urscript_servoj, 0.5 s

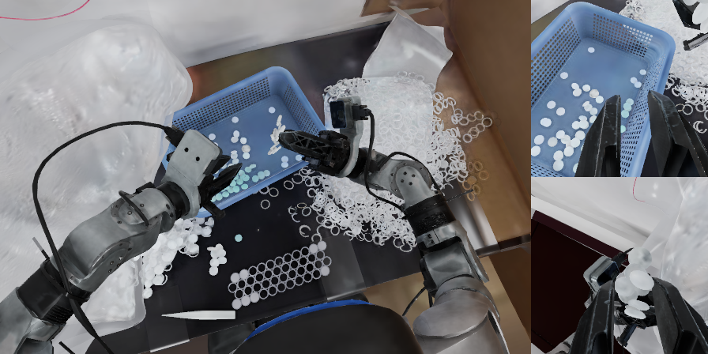R joints -23 -28 8 14 95 45 49, 303 -54 186, 40 81 43, 45 23 -86, 24. L joints -63 72 -57 -26 -87 32 -1, 295 26 145, 42 -73 -53, -82 -56 11, 16. Camera 104 24 705, 27 -7 -96, -26 -97 0
servoj([-0.3936, -0.4904, 0.1359, 0.2504, 1.6616, 0.7806, 0.8522]) # right
rq_move(182) # right
servoj([-1.0953, 1.2649, -0.9952, -0.4590, -1.5199, 0.5498, -0.0193]) # left
rq_move(205) # left

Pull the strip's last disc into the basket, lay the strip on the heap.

rq_move(255) # right
servoj([-1.0233, 1.3162, -0.9379, -0.6276, -1.3902, 0.3621, -0.0321]) # left
